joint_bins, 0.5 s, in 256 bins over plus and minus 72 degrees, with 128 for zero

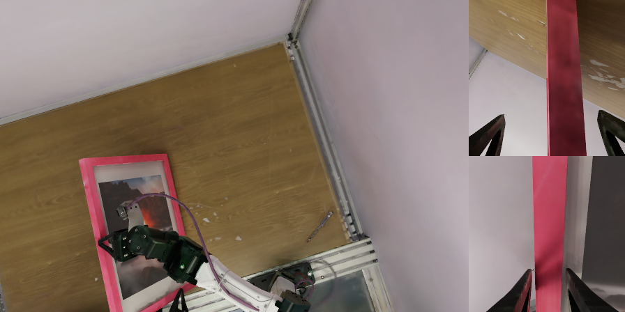R joints 45 93 83 -17 -27 71, 295 89 296, 24 88 -41, -2 -42 -91, 21. L joints -100 80 42 -31 -57 80, 91 20 123, 79 -34 -51, 6 87 -49, 70. Camera 331 -248 1233, 8 -2 -100, -29 -96 0

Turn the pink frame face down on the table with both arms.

128 128 128 128 128 128 0 128 128 128 127 128 128 0
